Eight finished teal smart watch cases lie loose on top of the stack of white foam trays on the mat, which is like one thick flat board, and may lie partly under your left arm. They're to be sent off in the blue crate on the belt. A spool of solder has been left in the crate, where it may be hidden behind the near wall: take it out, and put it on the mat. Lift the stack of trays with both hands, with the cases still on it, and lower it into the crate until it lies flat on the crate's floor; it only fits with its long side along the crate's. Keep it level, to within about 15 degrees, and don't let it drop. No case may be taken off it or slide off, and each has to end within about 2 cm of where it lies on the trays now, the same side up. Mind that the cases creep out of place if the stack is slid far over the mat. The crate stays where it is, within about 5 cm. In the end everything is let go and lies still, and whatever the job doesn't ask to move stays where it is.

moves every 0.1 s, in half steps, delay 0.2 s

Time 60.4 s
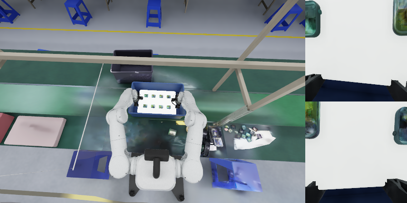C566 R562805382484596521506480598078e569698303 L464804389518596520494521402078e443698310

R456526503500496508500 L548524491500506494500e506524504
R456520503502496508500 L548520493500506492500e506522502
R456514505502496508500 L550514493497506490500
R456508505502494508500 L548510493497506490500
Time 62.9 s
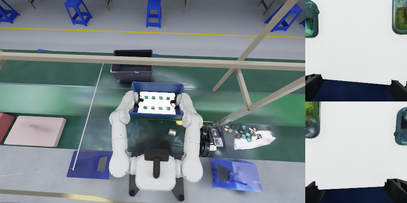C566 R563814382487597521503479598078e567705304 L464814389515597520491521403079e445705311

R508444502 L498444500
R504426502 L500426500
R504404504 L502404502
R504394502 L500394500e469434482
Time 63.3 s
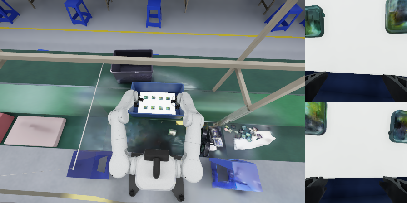C566 R564806382489597521503479598078e568697303 L463805388513597519491520403079e443698310

R502388504 L502388502e467436478
R502388504 L512386501
R502400502 L512398501
R502410502 L504410502
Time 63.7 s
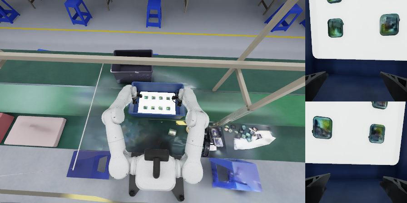C566 R564785382489597520502480598078e569684300 L463785388513597519491520402079e439686307

R502450502 L504448500
R502482502 L504480502
L504498496e492504498
L504500496e492504498
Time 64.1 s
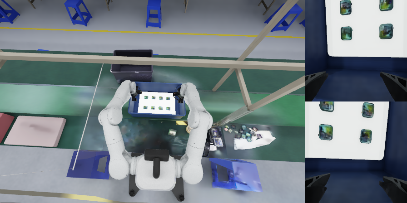C566 R564773383489597521502479598078e569677297 L463773389513597520491521403079e438680304

L508500496
L506502496
hold
hold
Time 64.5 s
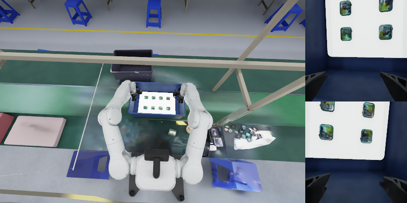C566 R564774382489597521503479598078e569677297 L463773389513597519491521403079e437680304

hold
hold
hold
hold
hold
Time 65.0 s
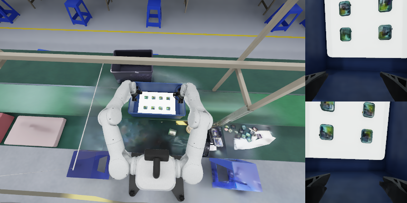C566 R564774382489597521503479598078e569677297 L463773388513597519491521403079e437680304

hold
hold
hold
hold
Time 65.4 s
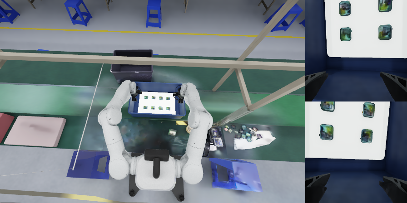C566 R564774382489597521503479598078e569677297 L463773388513597519491521403079e437680304

hold
hold
hold
hold
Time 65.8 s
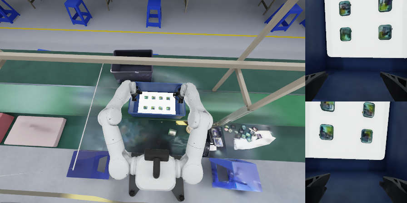C566 R564774382489597521503479598078e569677297 L463773388513597519491521403079e437680304

hold
hold
